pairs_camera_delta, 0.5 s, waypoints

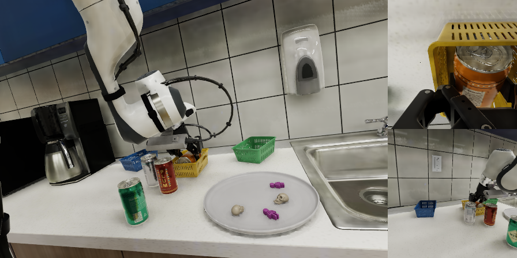R -14 111 757, 34 76 55, -91 12 40, 57. Camera 287, -20 -97 -17

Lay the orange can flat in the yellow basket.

position x=+5 y=+15 z=+15 rotation rx=+1.4 ry=-0.4 rz=-0.4 grip=-40
